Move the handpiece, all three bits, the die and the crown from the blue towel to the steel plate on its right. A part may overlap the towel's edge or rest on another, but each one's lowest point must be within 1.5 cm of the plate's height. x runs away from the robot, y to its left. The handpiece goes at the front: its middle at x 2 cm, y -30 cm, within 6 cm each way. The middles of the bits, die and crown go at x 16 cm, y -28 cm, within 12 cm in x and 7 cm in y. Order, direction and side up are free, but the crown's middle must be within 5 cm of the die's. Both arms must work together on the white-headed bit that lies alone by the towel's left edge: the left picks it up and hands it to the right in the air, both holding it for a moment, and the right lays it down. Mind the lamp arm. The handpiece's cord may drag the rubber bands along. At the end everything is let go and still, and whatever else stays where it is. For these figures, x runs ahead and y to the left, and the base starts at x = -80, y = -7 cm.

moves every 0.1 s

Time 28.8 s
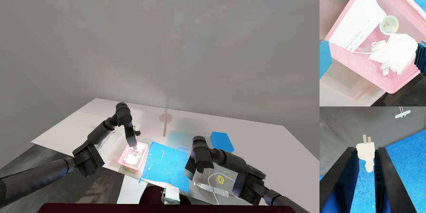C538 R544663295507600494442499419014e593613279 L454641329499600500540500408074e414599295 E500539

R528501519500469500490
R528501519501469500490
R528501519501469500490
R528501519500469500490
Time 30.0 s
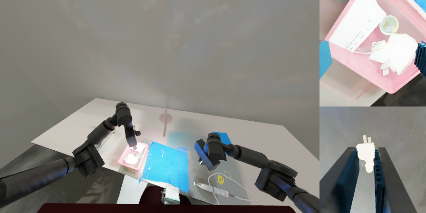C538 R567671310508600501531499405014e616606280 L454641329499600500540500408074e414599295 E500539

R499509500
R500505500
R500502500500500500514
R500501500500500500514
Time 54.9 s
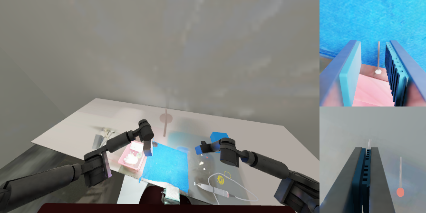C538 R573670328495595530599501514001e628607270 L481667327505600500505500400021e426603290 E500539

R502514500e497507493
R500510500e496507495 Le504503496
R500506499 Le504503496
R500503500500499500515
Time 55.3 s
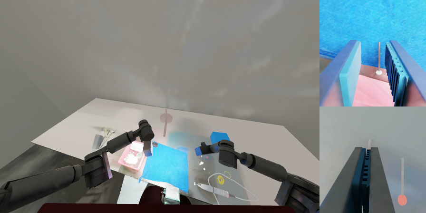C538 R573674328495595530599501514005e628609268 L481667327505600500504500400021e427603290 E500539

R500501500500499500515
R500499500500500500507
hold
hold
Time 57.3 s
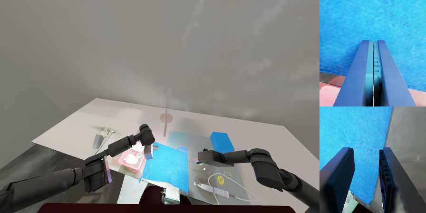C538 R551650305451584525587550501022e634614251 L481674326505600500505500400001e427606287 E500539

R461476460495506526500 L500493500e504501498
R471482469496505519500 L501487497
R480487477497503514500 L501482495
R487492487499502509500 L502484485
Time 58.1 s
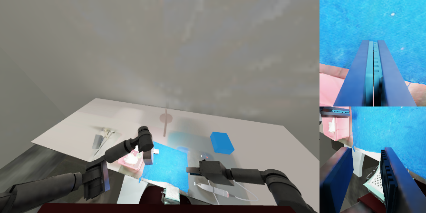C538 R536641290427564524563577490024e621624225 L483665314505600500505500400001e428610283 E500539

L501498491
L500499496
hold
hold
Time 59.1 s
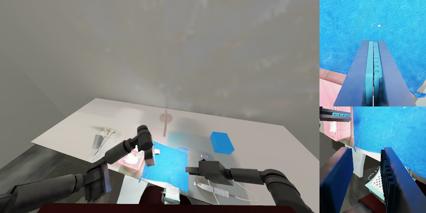C538 R534640290427563525563577491024e618626225 L486663311511599495518493402001e429611282 E500539

R494500502 L520490490488479489500
R491499502 L523487489487477488500
R489499502e485506505 L524487489487476488500e494504498
R487499503e482506506 L525487491486475487500e489505498
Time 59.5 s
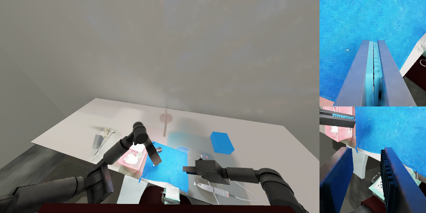C538 R531640291427563525563577490024e615627227 L495659306530594484544472415001e431613279 E500539

R486499504 L523488492486476487500
R487501503 L525488495487476487500
R488502503 L527488495486476487500e495511487
R490503502 L527488496486475487500e491511487
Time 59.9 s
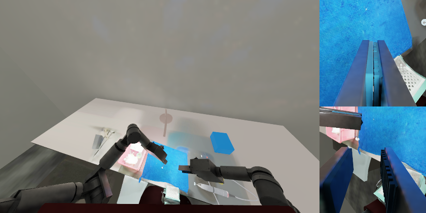C538 R526641292427563525563577491024e610629229 L506653304553583482563447443001e429617274 E500539

R492503502 L526490498486476488500
R494504502 L524491499487478489500
R495504502e489502498 L523491500489480490500e496511481
R496503502e489502498 L517493499492485492500e489509490
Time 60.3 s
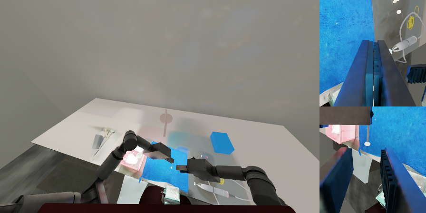C538 R523642293427563524563577491024e606629229 L518649304572568490566428480001e428623265 E500539

R496502501 L511496499495490494500
R498502501 L507498499496493497500
L504499500497496498500e488501504
L502499500e486499508
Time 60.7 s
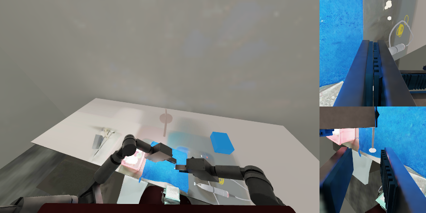C538 R522643293427563525563577490024e605630229 L520648303576564493564423490001e426624263 E500539

hold
hold
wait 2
R498503500
R497505501
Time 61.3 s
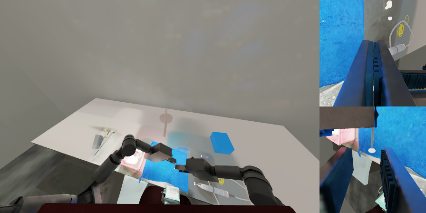C538 R522643293427563525563577490024e605630228 L520648303576564493563423490001e424624264 E500539

R494509503
R491512504
R491510503
R492507503
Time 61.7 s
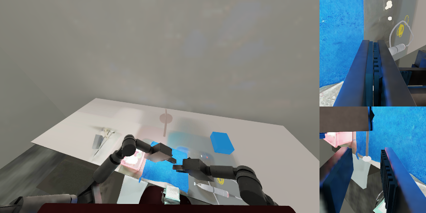C538 R519648295427563525563577490024e603630228 L520648304576564493563423490001e424624264 E500539

R495504502
R497502501
R499501501500500500476e493501498
R500500500500500500476e494501498
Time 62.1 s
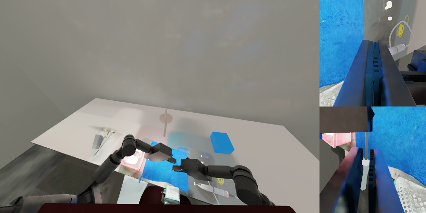C538 R517649295427564524563577491006e601630228 L520648304576564493563423490001e424624264 E500539

R500500500500500500495
R500500500500500500495
R500500500500500500495
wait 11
L500500500500500500524
L500500500500500500524
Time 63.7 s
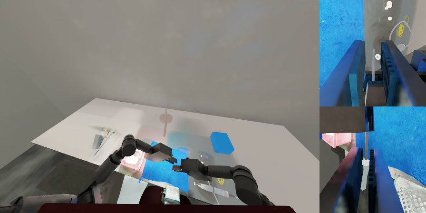C538 R517649295427563524563577491006e601630227 L520648304576564493563423490019e424624264 E500539

L500500500500500500510
hold
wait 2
L498497501
L495495501
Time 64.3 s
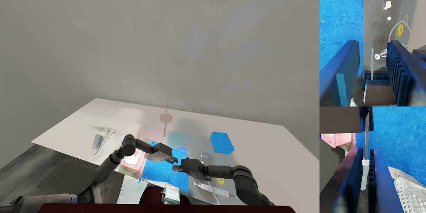C538 R517649295427563524563577491006e601630228 L520647304576564493563423490024e423624265 E500539

R503497501500500498495 L486489501e481497511
R506495501500500497495 L479484502e474496514
R513494505500499493495 L467483505502501504505
R520494508499498489495 L457483507503501506505
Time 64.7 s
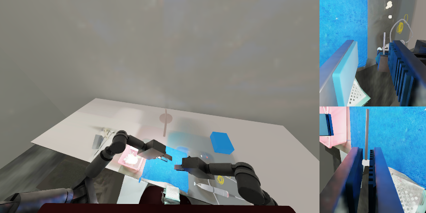C538 R520648296430568523568573491006e601630232 L511642304575566492565425489027e416623269 E500539

R528504516499497484495 L447490512504502511512
R534514521499496481495 L442497515505504515510
R543520528499496477495e502490545 L440499516505504517514
R549523532499495474495e502486545 L440499516506504517511
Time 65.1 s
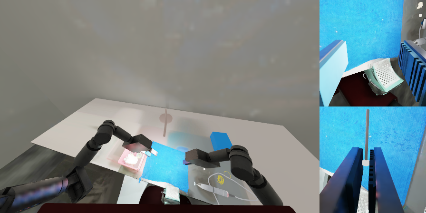C538 R535653304451585519586551494006e602627250 L488639310560580494578440482046e405616279 E500539

R551524533499495473495 L440499516506504516514
R552524533499495473495 L439499516505504516511
R546521529498496475495 L444499515505503515513
R540518526499496478495 L449499513505503514509
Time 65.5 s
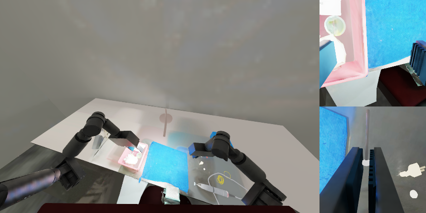C538 R558664318489598514599511501006e604620267 L460639317538593499589463472067e394607286 E500539

R526520517500497486495 L461499510504502511507
R515522510500499493495 L472499508503501508500
R506519504499500497495 L483499505501501505500
R502515501 L490500503
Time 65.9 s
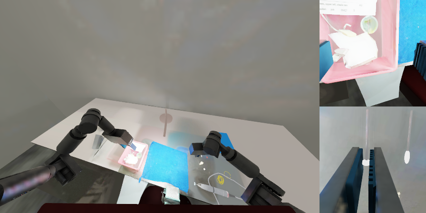C538 R564671322499599513600501502006e604619269 L450638320529596501591473469072e389603287 E500539

R500510500 L496500501
R500506499
R500503500500500500514
R500501500500500500513
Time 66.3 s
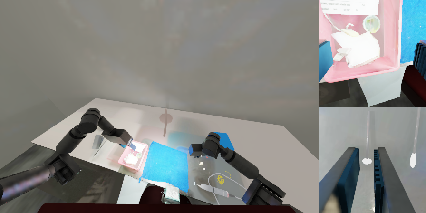C538 R563674322499599513600501502016e604619268 L449638320528596501591473469072e389603287 E500539

R500500500500500500505
hold
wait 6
R500496500
R500492500
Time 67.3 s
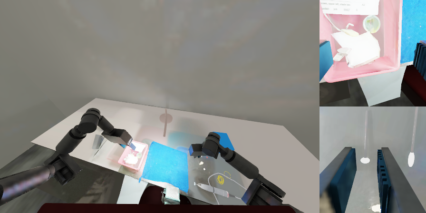C538 R564674322500599513600500502019e604619269 L449638320528596501591473469072e389603287 E500539

R500481500
R500471499
R508468494501501500506
R517469489502502500506
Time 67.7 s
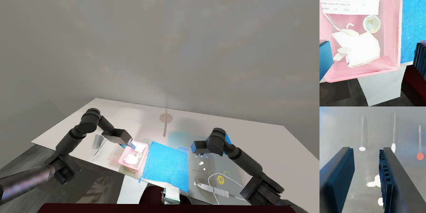C538 R566662321500599515600499502023e606617270 L449638320528596501591473469072e389603287 E500539

R531472481503504500516
R540474474504505500514
R546474470504506500520
R548473470504506500515
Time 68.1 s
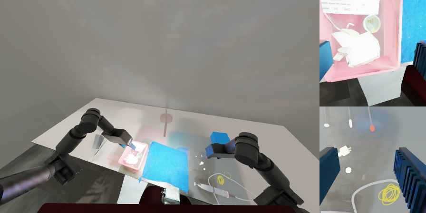C538 R584650310501598520600500494051e615618264 L449638320528596501591473469072e389603287 E500539

R546474472504506499517
R542476473503505499513e520499483
R532482479502504500511
R523487485502503500507
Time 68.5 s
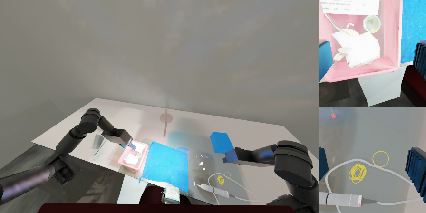C538 R600641301504597525599499488071e620619257 L449638320528596501591473469072e389603287 E500539

R513492491e441520494
R502498491500503502500e460508495
R502498497e485500493
R500498499
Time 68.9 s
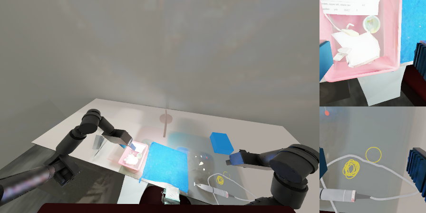C538 R601640297505597525599499485072e603625255 L448638321528596501591473468072e387602288 E500539

hold
hold
hold
hold
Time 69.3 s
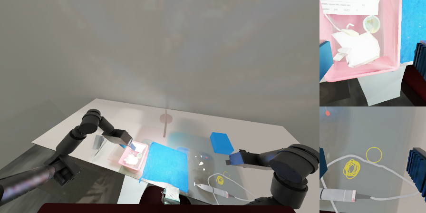C538 R601640297504597525599499485072e602625255 L448638321528596501591473468072e387602288 E500539

hold
hold
hold
hold
